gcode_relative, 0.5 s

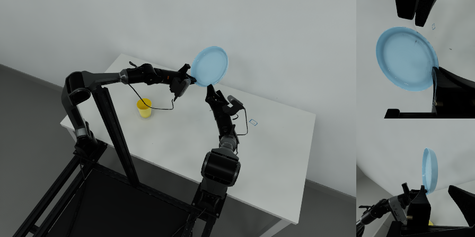R 322 -173 301, 82 55 14, 45 -47 -76, 59. L 362 -62 276, 64 -59 -49, -35 34 -87, 3. Camera -368 -322 1069, 53 24 -81, 41 -91 0

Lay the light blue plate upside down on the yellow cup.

T1 G91 G1 X28.9 Y16.0 Z4.1 A0.1 B-0.3 C0.5 S52.8
T2 G91 G1 X0.0 Y0.0 Z0.0 A0.0 B0.0 C0.0 S0.0
